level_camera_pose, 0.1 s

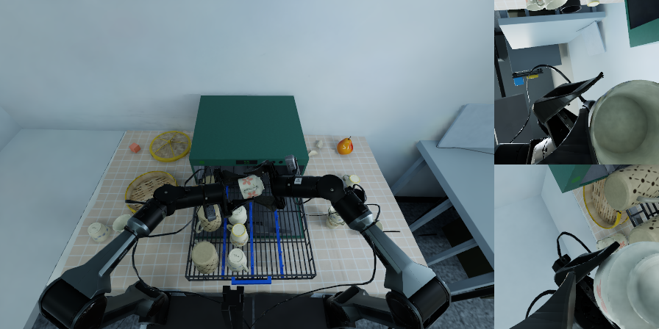R 28 551 360, -82 48 32, 32 84 -43, 92. L 2 562 355, 91 25 32, -28 -17 94, 66. Camera 897, 1 78 62, 100 -2 0
R507638340418548532532584457092 L501641339591525532472483594066

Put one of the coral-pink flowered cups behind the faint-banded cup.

R507639340418548532532584457092 L501641339591525532472483594055
